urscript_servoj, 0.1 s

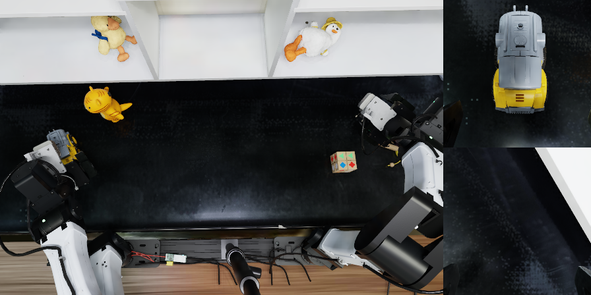R joints -38 91 52 -17 -33 -86, 350 -410 103, 70 13 -70, 63 -57 53, 81. L joints 34 48 21 -18 6 5, 226 381 84, 64 32 -70, 44 -90 0, 91. Camera 58 -2 880, 25 -2 -97, -2 -100 1
servoj([-0.6600, 1.5864, 0.9139, -0.3038, -0.5676, -1.5088]) # right
rq_move(29) # right
servoj([0.6007, 0.8354, 0.3713, -0.3097, 0.1015, 0.0941]) # left
rq_move(2) # left

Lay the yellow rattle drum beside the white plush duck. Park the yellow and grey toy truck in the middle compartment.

servoj([-0.8913, 1.7158, 1.0311, -0.5257, -0.7311, -1.5302]) # right
rq_move(41) # right
rq_move(0) # left
